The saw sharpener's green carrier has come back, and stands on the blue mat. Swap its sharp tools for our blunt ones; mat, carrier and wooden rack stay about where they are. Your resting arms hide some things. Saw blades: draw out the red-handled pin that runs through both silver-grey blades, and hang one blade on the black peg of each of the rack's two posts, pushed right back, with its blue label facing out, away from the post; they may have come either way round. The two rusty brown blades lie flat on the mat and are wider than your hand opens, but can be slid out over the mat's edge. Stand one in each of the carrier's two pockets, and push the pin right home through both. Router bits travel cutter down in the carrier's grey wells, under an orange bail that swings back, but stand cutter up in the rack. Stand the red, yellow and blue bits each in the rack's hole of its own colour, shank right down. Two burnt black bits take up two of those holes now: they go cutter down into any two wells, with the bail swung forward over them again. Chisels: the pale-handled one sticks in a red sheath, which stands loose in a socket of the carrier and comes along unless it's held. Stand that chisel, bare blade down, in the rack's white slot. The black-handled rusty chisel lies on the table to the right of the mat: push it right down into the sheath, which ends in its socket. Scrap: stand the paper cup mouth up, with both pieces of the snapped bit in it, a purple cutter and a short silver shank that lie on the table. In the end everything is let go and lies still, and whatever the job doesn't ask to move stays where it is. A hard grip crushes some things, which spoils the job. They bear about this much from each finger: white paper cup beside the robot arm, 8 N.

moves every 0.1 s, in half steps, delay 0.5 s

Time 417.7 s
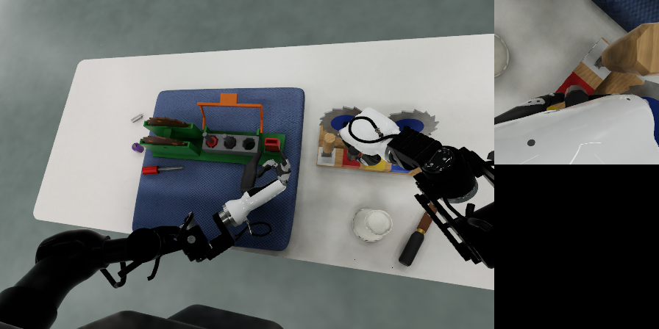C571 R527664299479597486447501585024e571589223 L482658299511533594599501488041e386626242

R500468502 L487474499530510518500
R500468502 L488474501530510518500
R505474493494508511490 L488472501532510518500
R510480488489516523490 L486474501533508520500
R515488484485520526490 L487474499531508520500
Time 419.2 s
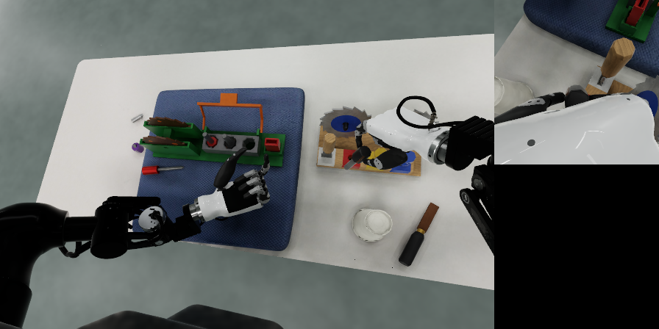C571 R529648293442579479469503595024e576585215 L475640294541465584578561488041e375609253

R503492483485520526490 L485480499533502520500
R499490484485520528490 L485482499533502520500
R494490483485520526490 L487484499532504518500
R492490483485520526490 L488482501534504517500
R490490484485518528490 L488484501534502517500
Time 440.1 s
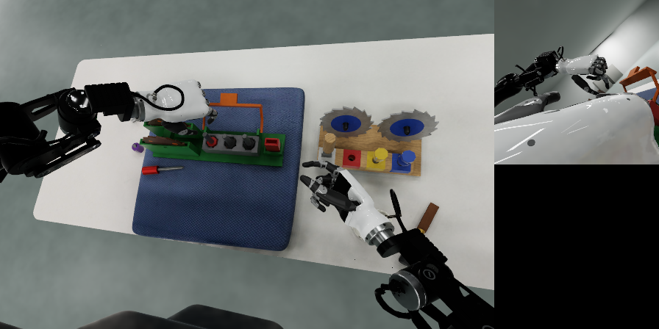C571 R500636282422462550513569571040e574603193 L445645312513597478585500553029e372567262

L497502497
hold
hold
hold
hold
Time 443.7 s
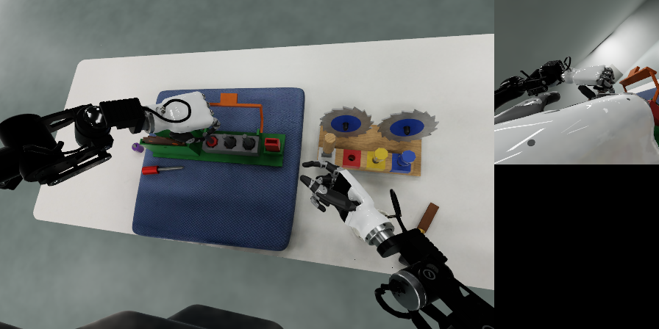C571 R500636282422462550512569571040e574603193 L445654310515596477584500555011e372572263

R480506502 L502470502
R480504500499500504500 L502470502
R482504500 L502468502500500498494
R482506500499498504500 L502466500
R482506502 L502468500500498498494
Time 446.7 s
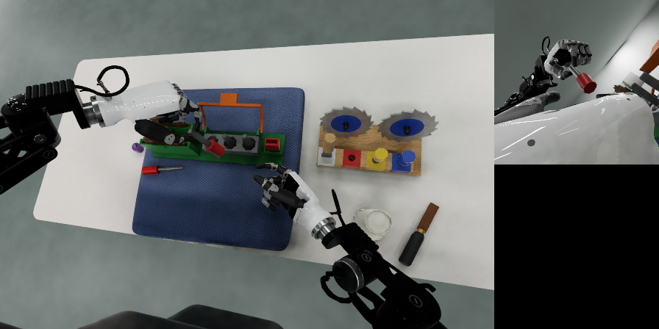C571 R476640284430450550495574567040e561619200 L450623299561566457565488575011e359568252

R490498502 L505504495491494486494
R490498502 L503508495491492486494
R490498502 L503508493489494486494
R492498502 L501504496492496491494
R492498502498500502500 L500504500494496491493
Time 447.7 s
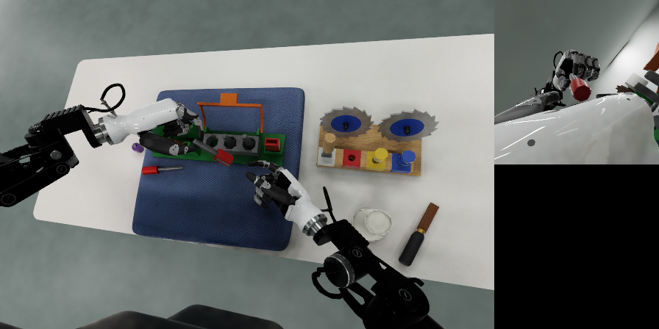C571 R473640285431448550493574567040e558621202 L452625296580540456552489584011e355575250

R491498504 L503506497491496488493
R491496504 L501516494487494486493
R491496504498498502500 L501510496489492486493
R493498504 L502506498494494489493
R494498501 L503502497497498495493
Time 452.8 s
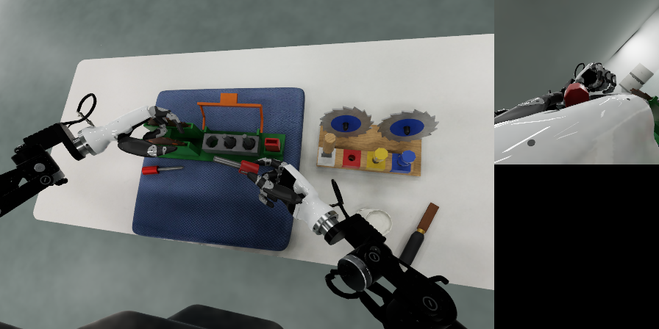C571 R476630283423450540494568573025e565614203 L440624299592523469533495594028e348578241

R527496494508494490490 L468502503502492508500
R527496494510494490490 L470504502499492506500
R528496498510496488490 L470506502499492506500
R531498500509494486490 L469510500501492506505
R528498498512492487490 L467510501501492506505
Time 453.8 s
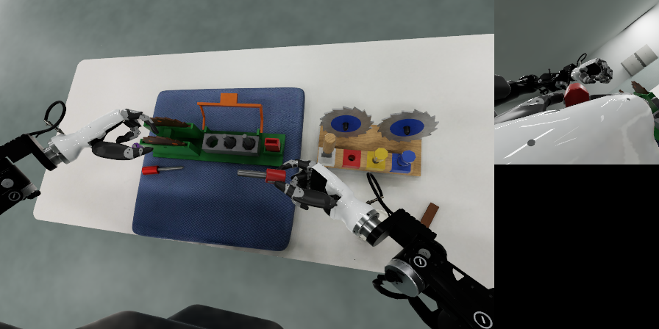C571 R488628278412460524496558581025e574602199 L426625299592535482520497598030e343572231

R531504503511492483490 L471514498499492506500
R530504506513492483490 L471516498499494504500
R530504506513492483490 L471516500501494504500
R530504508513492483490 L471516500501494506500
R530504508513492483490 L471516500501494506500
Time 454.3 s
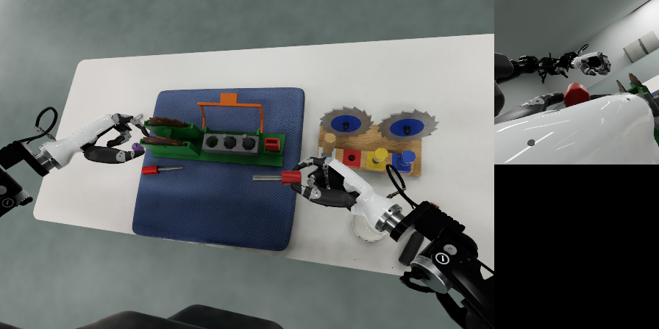C571 R496628278405470513497550587025e577596199 L419628299591539488514497599030e342570227

R529506510513492483490 L473518500499494504505
R529506510512492481490 L473518498499494504505
R527506511512490481490 L473518500501494504500
R527506511512490481490 L473518500501496504500
R527508513514492481490 L473520500499496504500
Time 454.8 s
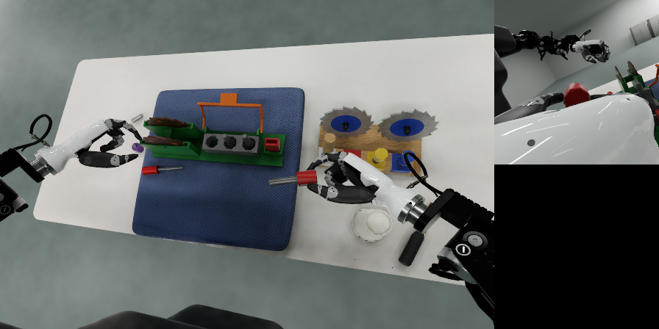C571 R502630278402483504496541591025e578592200 L414631298590543492510498599031e341569225

R527510513514492481490 L473520500501494504500
R525510511512490481490 L475520497501494504500
R523510511512490479490 L475522497499494504500
R523510513512490479490 L475522499499496504500
R523510513512490479490 L475522499501496504500
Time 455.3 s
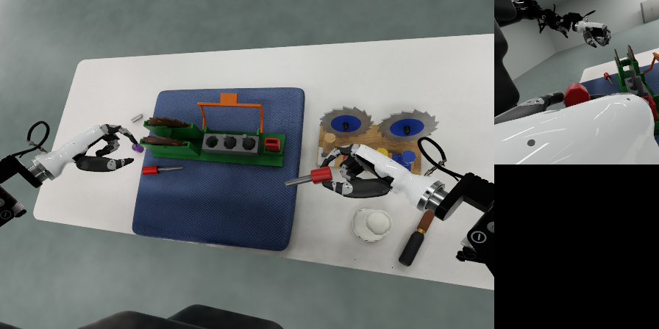C571 R509632280400500494494532595025e579589202 L408635298589545495507498600033e341569224

R521512514514490479490 L477522499501496504500
R517512515514490479490 L479524498499496504500
R517512515511490477490 L481524498501496504505
R517512515511490477490 L481524498501496504505
R516514517513490477490 L481526498
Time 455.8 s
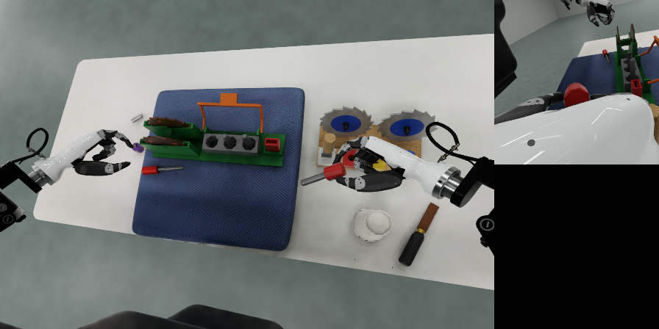C571 R515635282403520485490522597025e579588205 L403640297588548498503498600033e341569223

R514514517513490477490 L483526497498496502500
R514512517513490477490 L483528497
R514514517513490477490 L483526497501496504500
R512514518513490475490 L485526499
R510514518511490475490 L487528497498496502500
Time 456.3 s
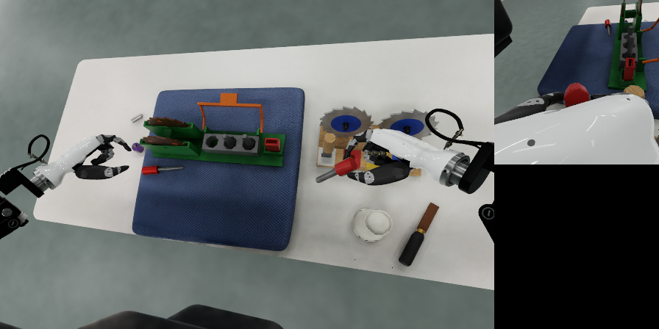C571 R520639285411542480485514598025e578586208 L399646297586551501500497600035e341570224

R508514519513490475490 L487530499
R508516517513490475490 L487528499498498502500
R502508510507494486490 L492518500
R500508510507494486490 L494516499500498502500
R503512514508492482490 L494518499
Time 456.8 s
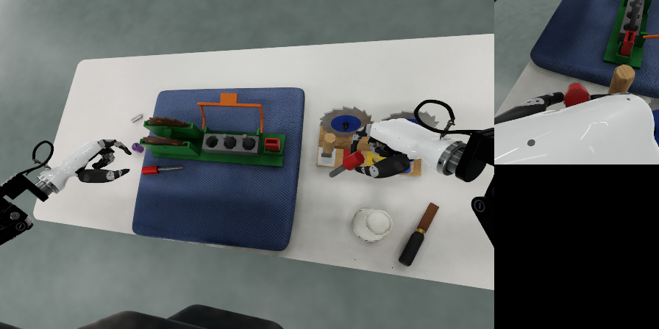C571 R525643289426563478478507597025e577585211 L395652296585552503498497600035e341572225

R501510512507494484490 L493520497
R501508512507496484490 L494518499500498502500
R500508510509494484490 L494518499
R498508511509494486490 L494518499
R500508508505496487490 L496516499498498502500
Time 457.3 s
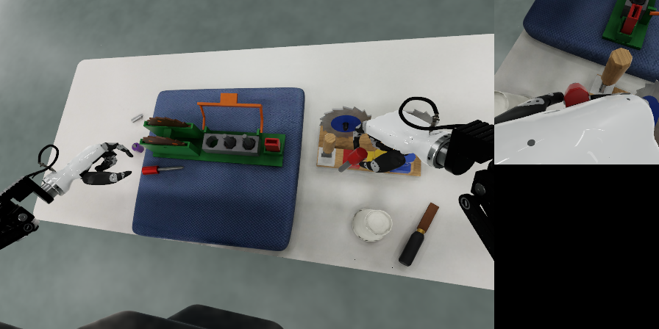C571 R527647293440577480472504596025e576584214 L393657296584553505496497600035e341575227

R500506508504496489490 L496514499
R500506508506496489490 L498512498
R500508508506496489490 L496512499
R497506507504496491490 L496510501
R497504507505496493490 L496510501
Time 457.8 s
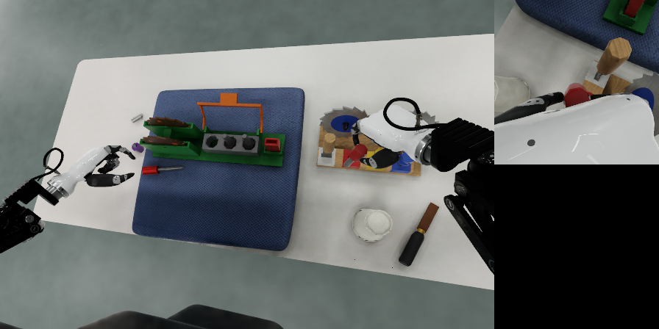C571 R528650295453586483469502595025e576584216 L392661296584554506495497600035e342577228

R497504507505496493490 L498510500
R497502505503498495490 L498508498500498502500
R497502505503498493490 L498508498
R499504504504498491490 L498508498
R497504505505498493490 L498510498
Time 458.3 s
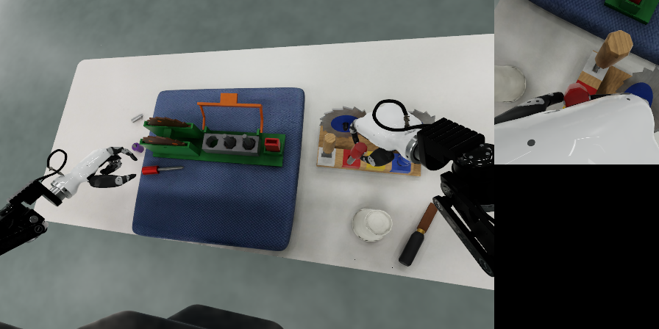C571 R528651297462591485466501594025e575584218 L392663296584555506495497600035e342578229

R497506507503498493490 L496510501
R497506507502496491490 L498510500
R499504506504496491490 L498510500e498512492
R502504508504498491490 L498510498e498512492
R499504504503498495490 L492518490
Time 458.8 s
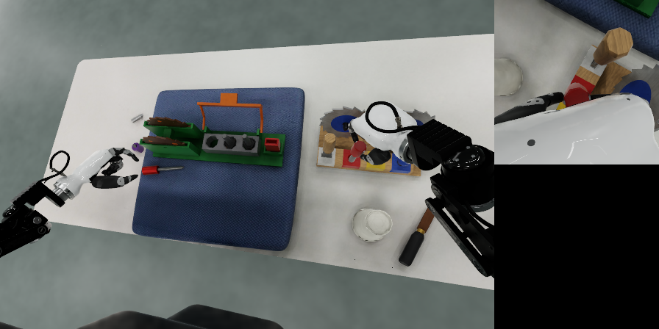C571 R528652298468594487465501593025e574584219 L392665296583555506494497600035e342580229

R497500503 L495508497
L496502501
L496502501
L496502501
hold
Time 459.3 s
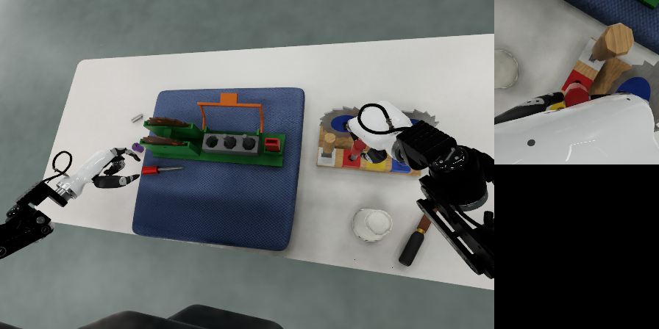C571 R529654299474596489463501593025e574585220 L393667296583555507494497600035e342582229

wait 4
R498506498502500500490
R498510498504500499490
R499516496
R502516498
R502512500
R504514499
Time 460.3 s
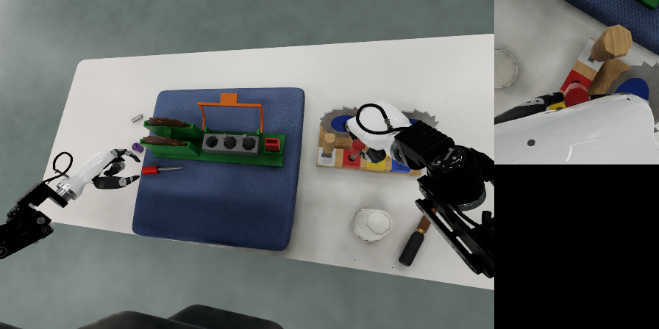C571 R528654300475596490462500593025e573585220 L392667296583555507494497600035e342582229

R504516499
R503514497
R503512495
R503512495
R503512495
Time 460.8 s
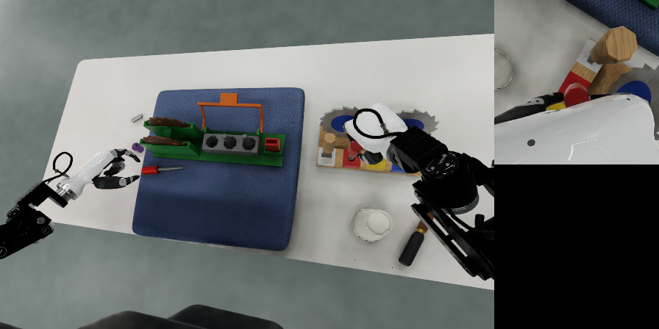C571 R527656300475596491462499592025e573586220 L392667296583555507494497600035e342582229

R503512495
R501506496
R502504498
hold
hold
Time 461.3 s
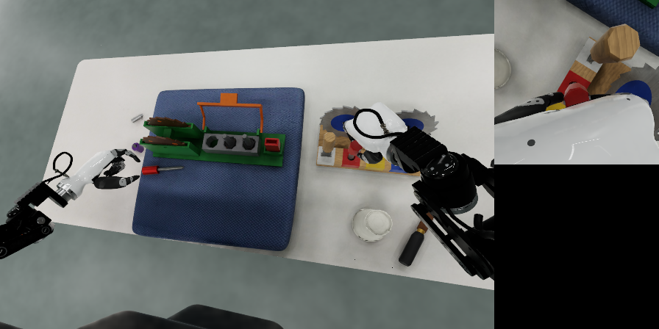C571 R528657300475597492462498592025e573586220 L392667296583555507494497600035e342582229

R502512498
R502518498
R500520498
R500512498
R502512498
R502514500
R502516500
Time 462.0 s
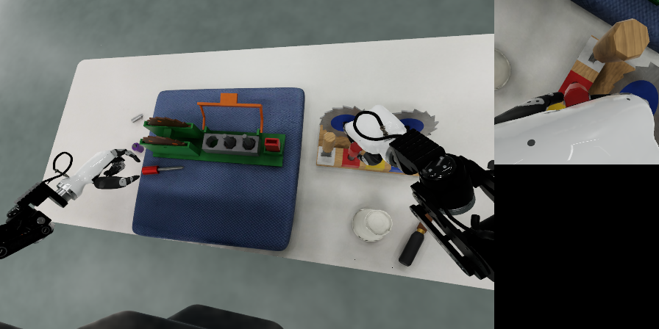C571 R528659300475596491462498593025e573587220 L392667296583555507494497600035e342582229

R502514500
R502512500
R502506500
hold
hold
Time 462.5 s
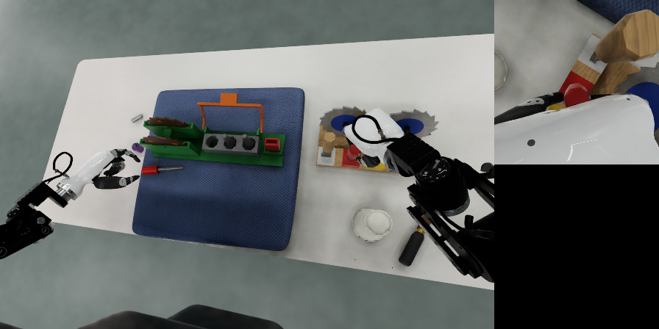C571 R528663299475596491462499593025e572589221 L392667296583555507494497600035e342582229

hold
R502500500500500500524
R502500500500500500524
R500500500500500500515
R501496504502502500505
R503494503
R500492502
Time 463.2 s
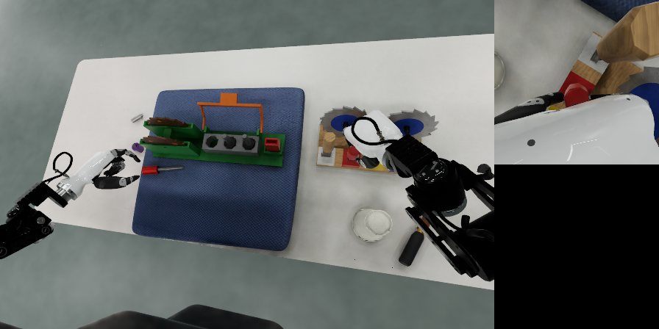C571 R528664299475596491462499593025e572590221 L392667296583555507494497600035e342582229

R507468505
R511444506
R505428513501504504500
R495426513497508507500
R485426517496508509500
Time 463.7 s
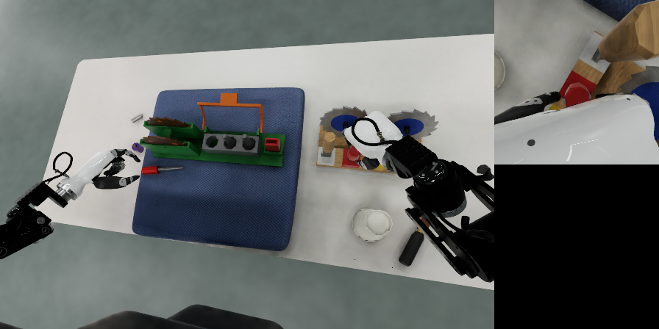C571 R528664299475597491462499593039e572589221 L392667296583555507494497600035e342582229

R481428518498508511500
R474430522498510511500
R470434523496512509500
R461438527496510511500
R457442528496510511500
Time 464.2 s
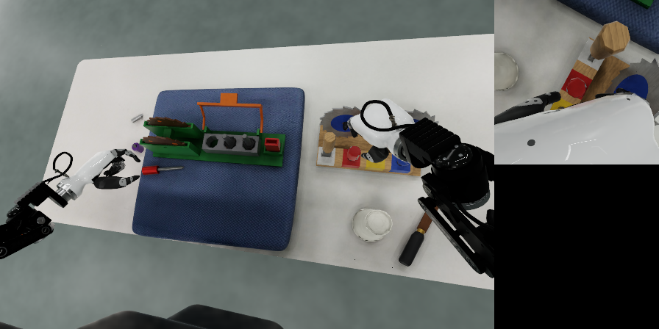C571 R529651300471595489466501594039e573584220 L392667296583555507494497600035e342582229

R451448529494510511500
R446452532495510513500
R442458533495510513496
R439464531494510511500e466484542
R437472532494510511500e462482541
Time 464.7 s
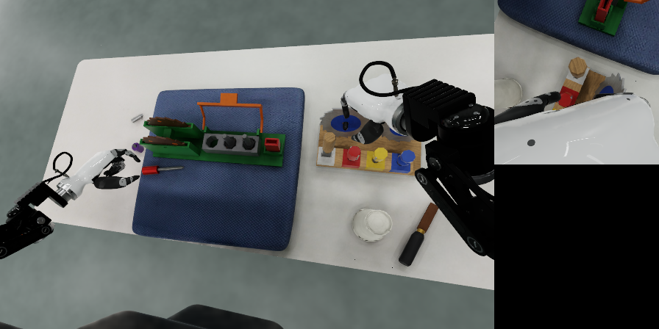C571 R522636305461591487476503597039e571580225 L392667296583555507494497600035e342582229

R438476534496510511500
R433486533494512511500
R431492531495512513500
R431500529495510513500
R433506529493510514500e450492533
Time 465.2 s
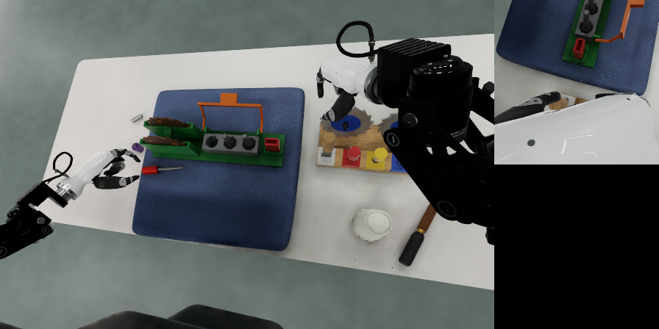C571 R508626312450585486485508599039e563579235 L392667296583555507494497600035e342582229

R432514527493510514500e447492530
R436518528494510510500
R437530522492510510500
R439534519492510512500
R444542516492512512500
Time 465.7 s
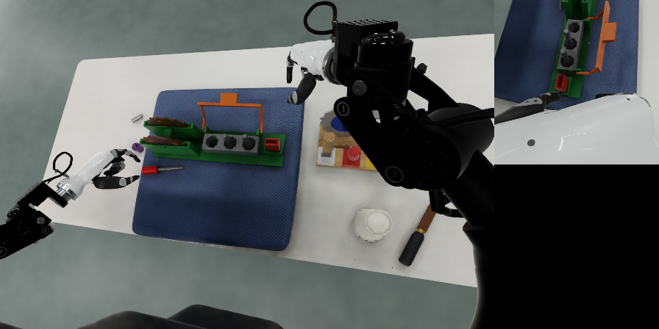C571 R493625320439578487495513599039e552580244 L392667296583555507494497600035e342582229

R448550513492512512500
R451556509492510512500
R457558507492508512500e454516506
R466556503494508510500e460514504
R476548503495508505500
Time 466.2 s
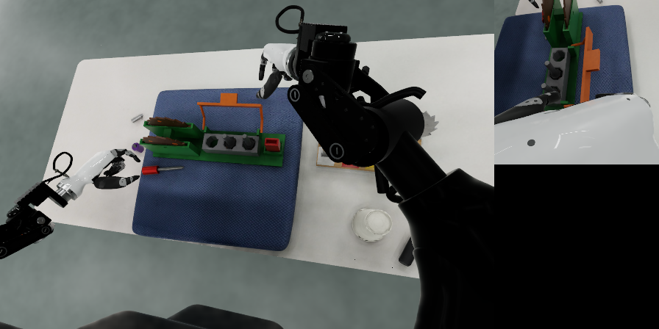C571 R478632327430571489504519598039e539582250 L392667296583555507494497600035e342582229

R462540494497504503500
R448532489
R457500472500494502500
R476472462503492503500
R493466467505492505500
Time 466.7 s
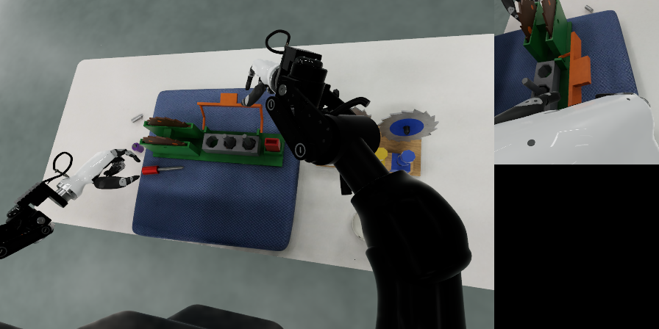C571 R469645329423563492510525596039e528588251 L392667296583555507494497600035e342582229

R500474469505492505500
R502482471505492503500e542480497
R502484469505492503500e538476498
R502486469506492501500
R499488467505492503500
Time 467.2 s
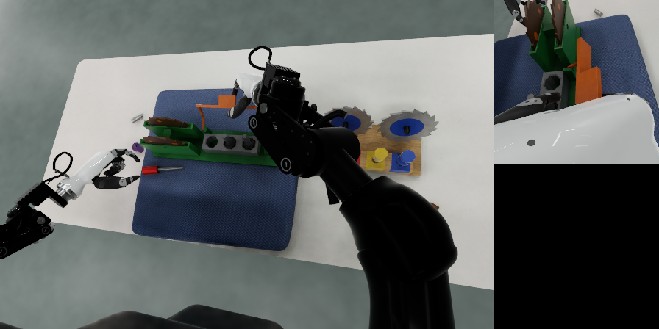C571 R460646324422561490507525597039e527590251 L392667296583555507494497600035e342582229

R501496465505492503500
R501498467505492503500
R501502467503492503500
R500504473503494503500e519490494
R501504477502494502500e516488497
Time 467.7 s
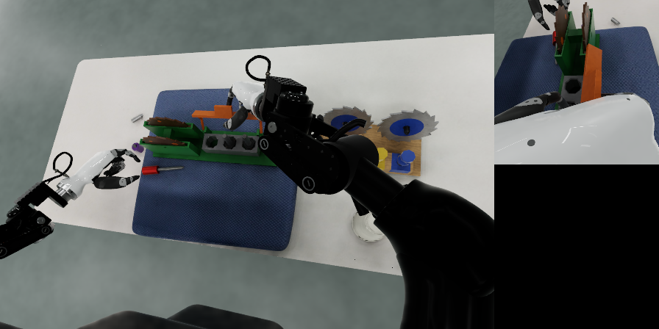C571 R459642315421559487499520598039e537588249 L392667296583555507494497600035e342582229

R502500489
R500500492502498502500
R500502490
R499504486502496502500
R499504486
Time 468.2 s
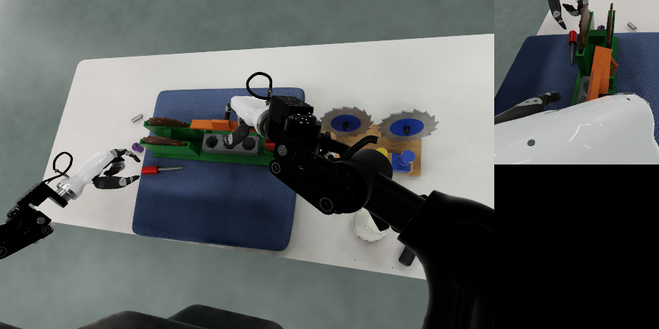C571 R459642307420557483492517598039e543588247 L392667296583555507494497600035e342582229

R499504486502498500500
R500504490
R501502496
hold
hold
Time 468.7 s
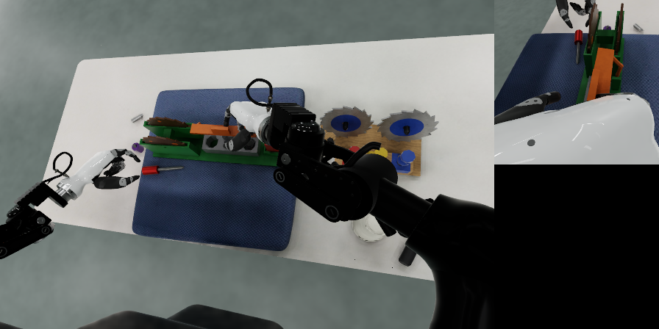C571 R459643305420557482488515598039e545588246 L392667296583555507494497600036e342582229

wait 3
L506506501500498502500
L512510499
R497500507 L516508497
R497502513 L510508498
R493500516 L506506499
R491498514 L506506499
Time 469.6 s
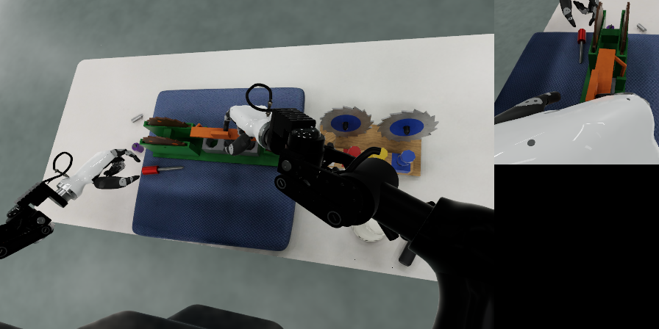C571 R459643303420557482488514598039e546588246 L392667296583556507493497600036e342582229

R490498512 L504506499
R491498508 L504504499
R495498503500498502462 L504506499
R496498501500498502462 L506506501
R498498502500498500495 L506506501
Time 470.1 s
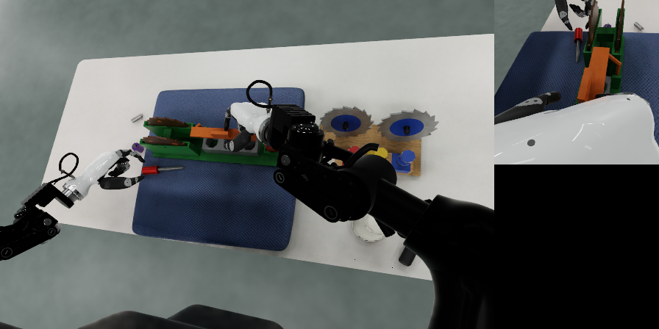C571 R459644305420557482488515598039e545588246 L394669296583556507493497600036e343584230

L506506501
L504504499e498510492
L504504499e498510490
L502512491
L505508497
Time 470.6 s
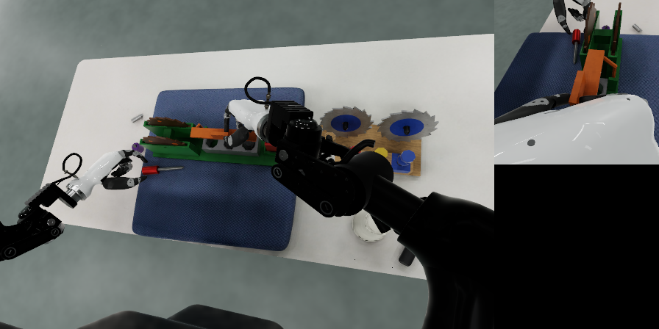C571 R458644307420557481487514598007e543588247 L396670296583556507493497600036e343585230

L506504501
L506504501
R498502498 L502504502500498500462
R498506498 L500502502500500500462
R497508497 L500500500500500500484
